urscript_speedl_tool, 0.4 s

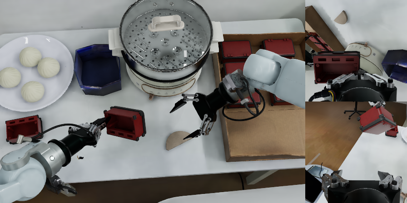R 74 932 320, -71 64 -29, -41 -4 91, 89. L -124 883 324, 56 48 67, -81 48 33, 3. Camera 1094, 0 92 39, 100 0 0

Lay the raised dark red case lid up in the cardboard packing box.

speedl(in_tool([0.238, 0.014, -0.077, -0.22, 1.03, 0.03]), a=5) # right
rq_move(0) # right
speedl(in_tool([0.006, -0.110, 0.013, 0.96, 0.11, -0.91]), a=5) # left
rq_move(255) # left
